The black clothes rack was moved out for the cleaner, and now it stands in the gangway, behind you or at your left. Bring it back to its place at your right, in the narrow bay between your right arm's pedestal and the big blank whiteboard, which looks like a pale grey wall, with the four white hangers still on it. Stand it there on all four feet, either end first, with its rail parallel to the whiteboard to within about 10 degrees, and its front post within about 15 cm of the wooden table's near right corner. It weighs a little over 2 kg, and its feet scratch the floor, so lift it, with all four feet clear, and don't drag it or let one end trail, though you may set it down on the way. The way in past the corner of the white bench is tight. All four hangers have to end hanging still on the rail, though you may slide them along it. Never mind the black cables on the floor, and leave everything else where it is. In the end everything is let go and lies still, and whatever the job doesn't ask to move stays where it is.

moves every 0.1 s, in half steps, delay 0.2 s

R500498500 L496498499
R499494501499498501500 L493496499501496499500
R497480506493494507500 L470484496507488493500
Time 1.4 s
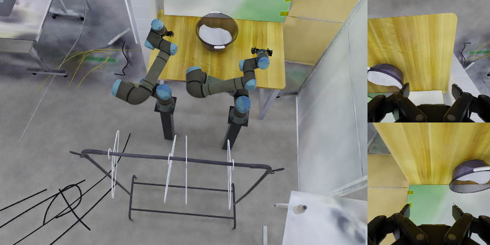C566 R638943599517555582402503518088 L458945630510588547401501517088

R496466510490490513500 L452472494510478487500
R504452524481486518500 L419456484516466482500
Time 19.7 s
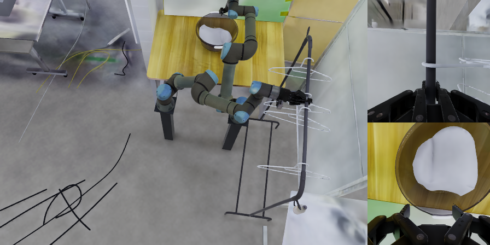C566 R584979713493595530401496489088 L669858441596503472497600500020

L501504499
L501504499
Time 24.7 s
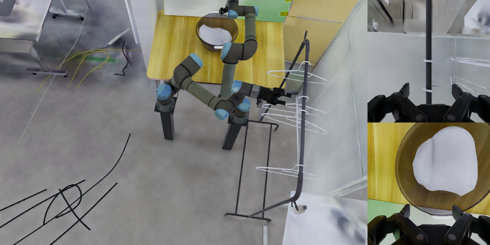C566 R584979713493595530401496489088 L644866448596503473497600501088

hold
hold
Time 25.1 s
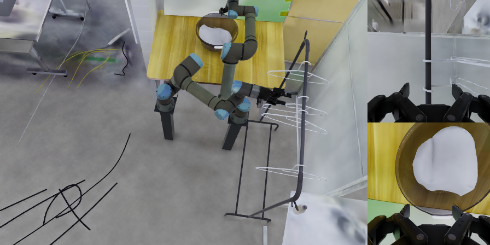C566 R584979713493595530401496489088 L644866448596503473497600501088

hold
hold
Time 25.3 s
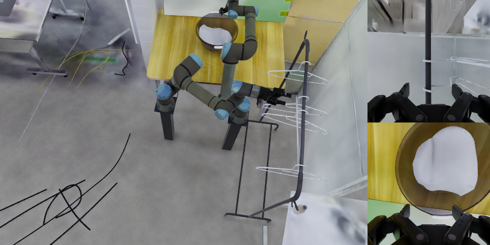C566 R584979713493595530401496489088 L644866448596503473497600501088

hold
hold
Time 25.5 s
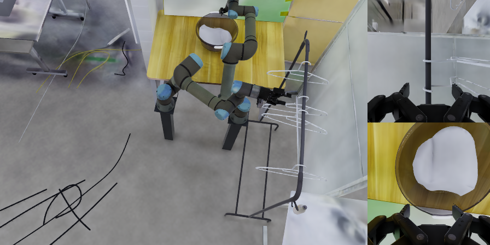C566 R584979713493595530401496489088 L644866448596503473497600501088

hold
hold
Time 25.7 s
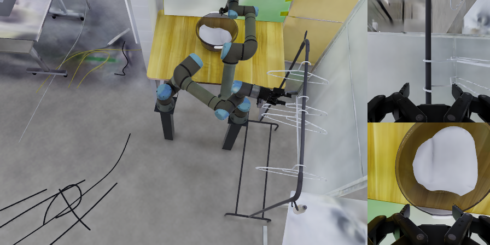C566 R584979713493595530401496489088 L644866448596503473497600501088

hold
hold
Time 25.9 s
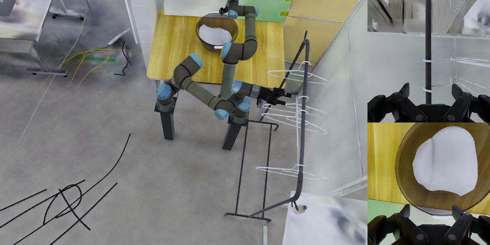C566 R584979713493595530401496489088 L644866448596503473497600501088

done
